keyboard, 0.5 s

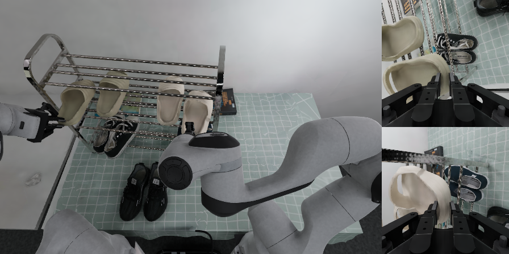R -7 648 385, 9 73 68, -3 68 -73, 17. L -483 655 456, 21 83 52, -29 56 -78, 12. Camera 1091, -1 83 55, 100 1 0

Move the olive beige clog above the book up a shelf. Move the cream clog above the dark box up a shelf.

R> d8 f25 w56 i5 x17 L> d6 f23 w60 i5 x12
